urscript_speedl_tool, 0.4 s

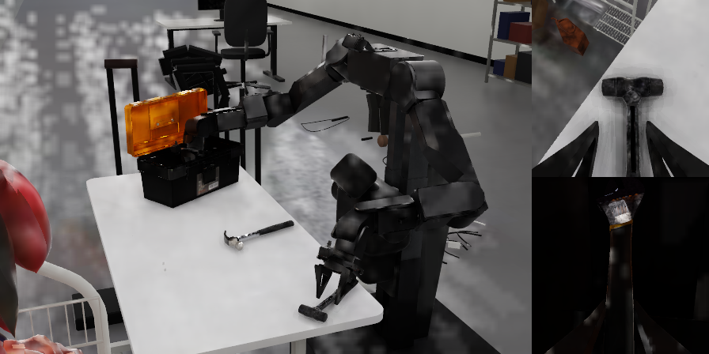R -253 758 2097, -7 95 -31, -77 15 63, 23. L 148 785 1321, -36 79 -50, -81 1 59, 47. Camera 822, 0 34 94, 100 0 0

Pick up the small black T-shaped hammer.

speedl(in_tool([0.000, 0.000, 0.000, 0.00, 0.00, 0.00]), a=5) # right
rq_move(255) # right
speedl(in_tool([-0.003, 0.008, 0.002, 0.00, 0.00, -0.01]), a=5) # left
rq_move(81) # left
